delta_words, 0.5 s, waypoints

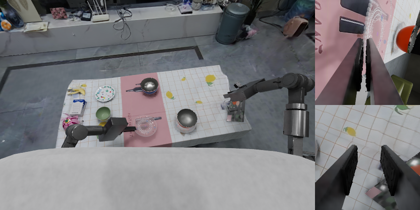R 408 718 493, -32 87 39, 85 7 53, 27. L -140 815 322, 71 64 29, 59 -77 24, 3. Base. Camera 883, 0 86 51, 100 0 0

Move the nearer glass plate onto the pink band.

R right 0 tipaway 0 open 1 L right 1 down 26 near 1 tipaway 0 close 3 B500500500
